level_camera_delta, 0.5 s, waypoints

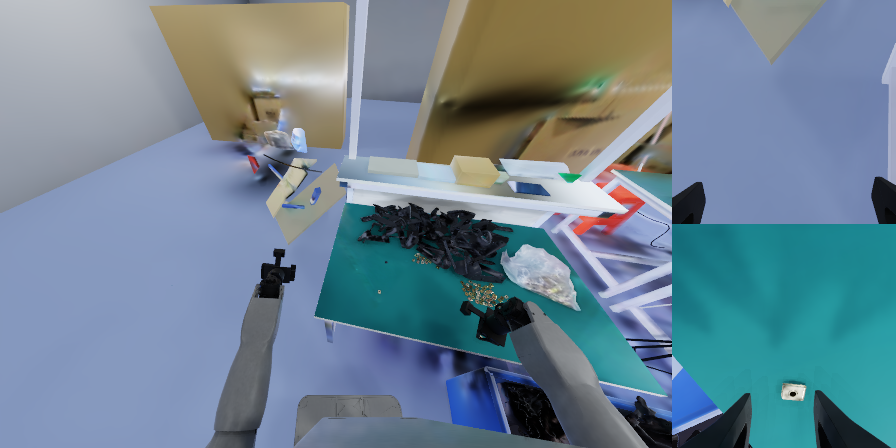R 527 775 186, 0 100 0, 65 0 76, 33. L -245 734 438, -11 62 78, 99 17 1, 89. Base. Camera 817, 0 72 69, 100 0 0

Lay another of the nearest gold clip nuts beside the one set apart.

R518511492499503499501 L500500500500500500501 B500500500
